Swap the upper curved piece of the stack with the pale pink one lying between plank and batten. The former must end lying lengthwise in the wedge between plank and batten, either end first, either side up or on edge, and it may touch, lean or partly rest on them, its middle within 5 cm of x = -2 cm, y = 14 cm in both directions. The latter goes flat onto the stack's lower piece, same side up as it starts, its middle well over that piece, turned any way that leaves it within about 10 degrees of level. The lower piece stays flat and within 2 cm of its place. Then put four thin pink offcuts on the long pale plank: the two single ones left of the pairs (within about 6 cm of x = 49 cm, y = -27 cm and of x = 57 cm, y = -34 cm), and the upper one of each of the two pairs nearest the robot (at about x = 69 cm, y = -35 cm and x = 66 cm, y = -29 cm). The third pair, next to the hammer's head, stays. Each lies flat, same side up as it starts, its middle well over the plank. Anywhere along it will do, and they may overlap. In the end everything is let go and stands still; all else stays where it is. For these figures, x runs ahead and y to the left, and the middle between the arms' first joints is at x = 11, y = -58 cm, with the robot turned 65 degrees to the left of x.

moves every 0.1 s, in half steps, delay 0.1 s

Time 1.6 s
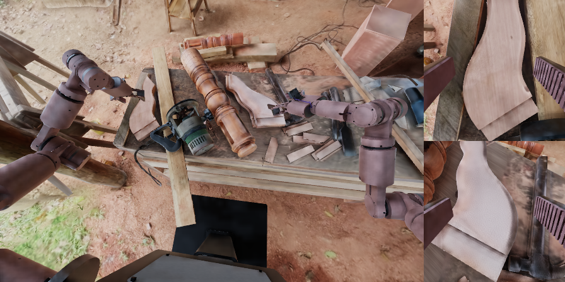C567 R550654364463563568586496551082e603632256 L403664374496595530600501510082e377611298

R420514568512496515500 L504500566502490500500
R436512556510498513500 L503498554504492500500
R447512543505498509500 L503496544504494500500
R463510529505498505500 L502498532
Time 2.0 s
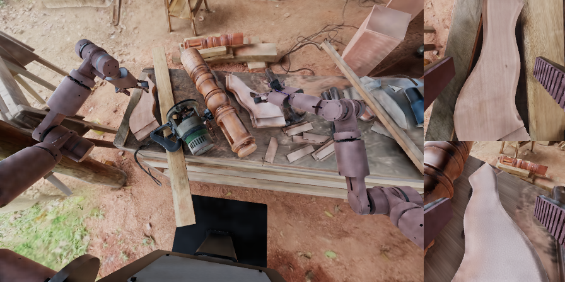C567 R538654375457555572585499552082e595631257 L404665383495595531599500514082e381606301

R474510517502500504500 L501494524502496500500
R489512505 L500494514
R496510499 L499492508
R500510496 L497492506
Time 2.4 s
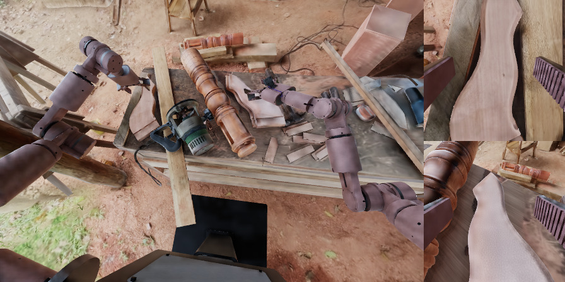C567 R535654378456553573585500552082e592629259 L404665385495595530599500515082e383604303

R500510496 L497494506
R501512496 L499494506
R501512496 L499496504
R500508498 L499496504
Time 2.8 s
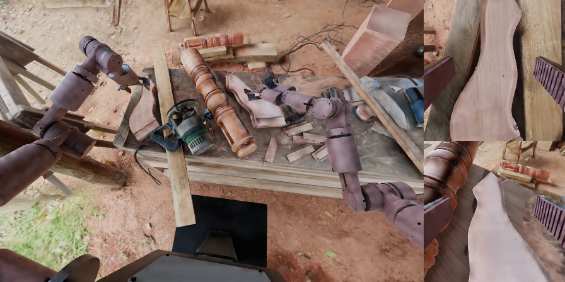C567 R535654377456553573585500552082e592629259 L404665385495595531599500515082e384603303

hold
hold
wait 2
R498506502 L500506502
R495510505500498500500 L501510506
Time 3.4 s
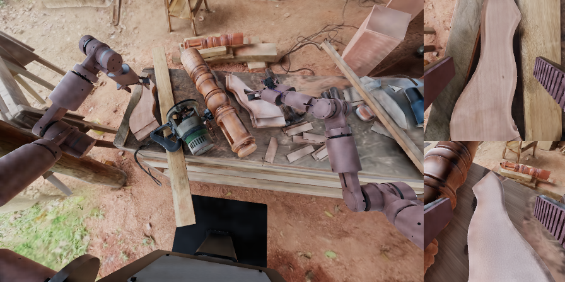C567 R535656378456553573585500552082e592629259 L404665386495595531599500516082e384603303

R487522512500496500500 L499520510
R484532518500496502500 L500528514
R482540520498494502500 L500538518500498500500
R481544523 L500542520
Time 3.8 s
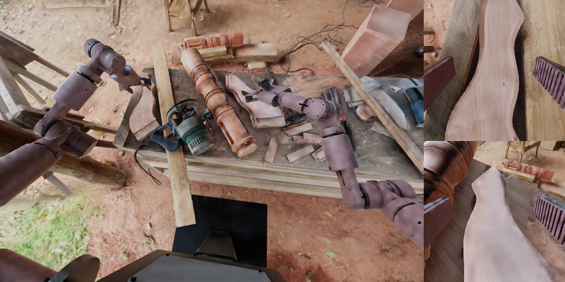C567 R531664382453553571583500556082e590626261 L404672390495595532599500517082e386602303

R482538520500498500500 L500540516
R484534514 L500538514500498502500
R489526511 L499534512
R491520509 L501530508
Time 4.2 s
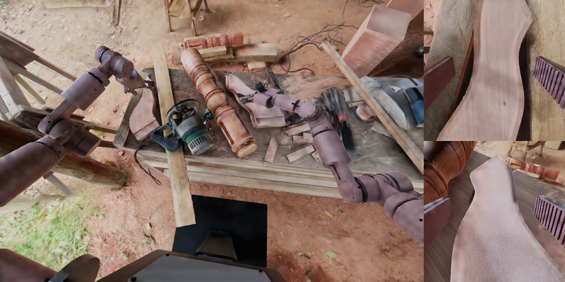C567 R528670385452553570582499557082e586622264 L404680393494595532598501518082e390601304

R495514505 L500522504
R496508502 L500516502
L500510502
L500506502
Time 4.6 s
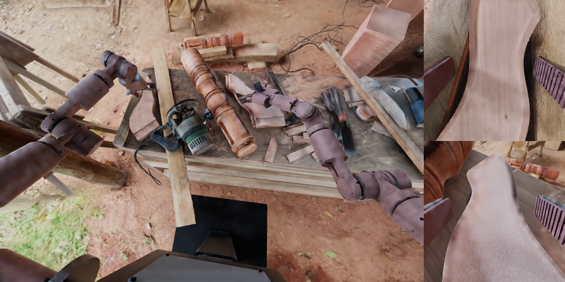C567 R528671386452553570583499556082e585621265 L404683393493595532598501518082e392600304

R500500500500500500492 L500500500498500500491
R500498498500500500492 L500496498498500500491
R500498500498500500483 L502494500500500500482
R500500500498498500488 L500496502502500500487
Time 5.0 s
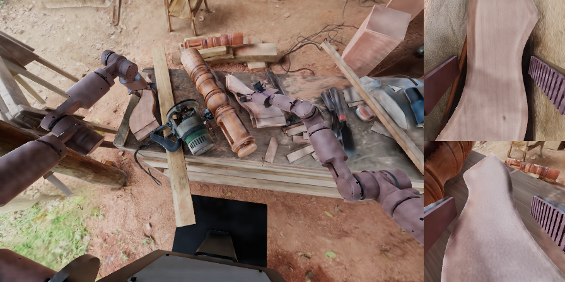C567 R528671386452553570583500556074e585621265 L405682394494595532598501517070e393599305

R500498500500500500460 L500498500500500498460
R500498500500500500460 L500502498500500498460
R500500500500500500460 L500500500500500500460
L500500500500500500460
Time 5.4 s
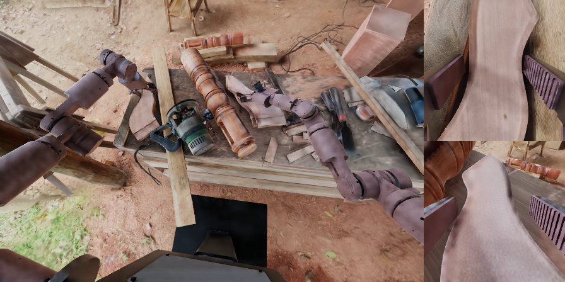C567 R528671386452553570582500557074e585620265 L404682394494595532599501517065e392600305

hold
hold
hold
hold
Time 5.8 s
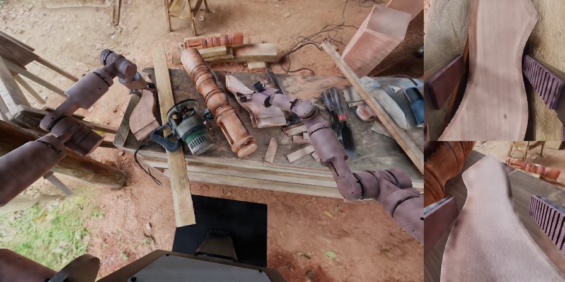C567 R528671386452553570583500557074e586622265 L404682394494595532599501517065e391602304

hold
R503500496 L500494500502500502490
R505500491 L500488502504500501490
R512500480 L500476502512500503490
R515500474 L498464500517500506490
R519500473 L498448498525502507490
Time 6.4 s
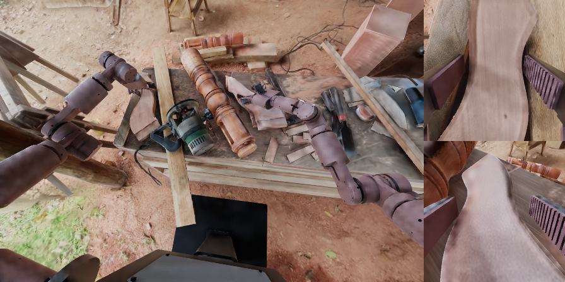C567 R529671382452553570582500557074e588625262 L404677393492592538598501518065e386607301

R519500473 L500432498531502508490
R514500480 L501424490535502508490
R508500487 L502420486539502507490
R503500494500500500514 L504422479539502509490
